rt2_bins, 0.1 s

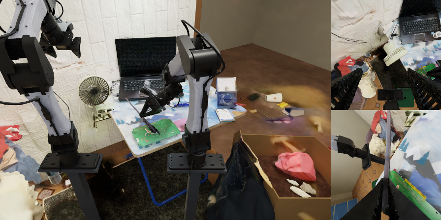R 195 -20 86, -26 78 -57, 71 -25 -66, 11. L 275 270 317, 47 0 -88, 0 -100 0, 94. Camera -518 -122 625, 81 1 -59, 1 -100 0

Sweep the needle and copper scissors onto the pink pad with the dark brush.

0 128 127 126 128 128 128 255 128 128 128 128 128 128 0
